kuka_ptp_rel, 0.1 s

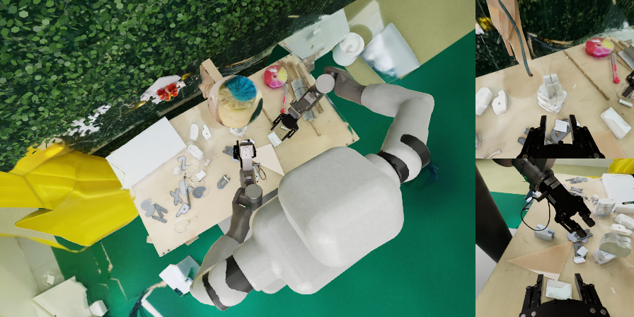R joints 21 52 -59 -67 21 -32 61, 278 -181 106, -15 81 -57, 98 18 0, 51. L joints 4 19 64 -87 -21 5 32, 324 -43 93, 76 -42 -50, -48 -88 0, 36. Camera 102 138 1341, 15 -10 -98, -56 -83 0

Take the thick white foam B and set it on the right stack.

L: PTP_REL {A1 -0.06, A2 1.21, A3 0.17, A4 -0.59, A5 0.02, A6 -0.49, A7 -1.25}
L: GRIP(36.7)
